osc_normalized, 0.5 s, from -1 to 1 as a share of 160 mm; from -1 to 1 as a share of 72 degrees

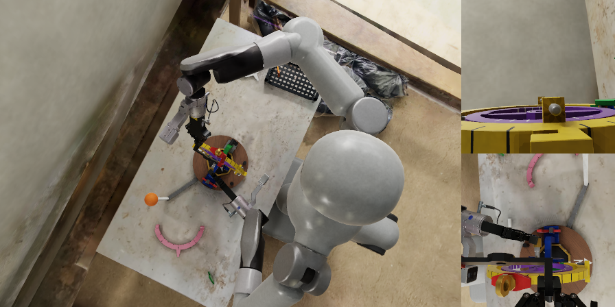R 432 8 379, -19 51 -84, 95 -12 -29, 9. L 361 80 203, 92 -39 0, 0 2 -100, 18. Camera 256 127 1434, 6 -12 -99, -91 -42 0

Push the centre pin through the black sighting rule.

[0.000, 0.000, 0.000, 0.000, 0.000, 0.000, 1.00, -0.007, -0.035, -0.001, -0.002, 0.000, 0.001, 1.00]
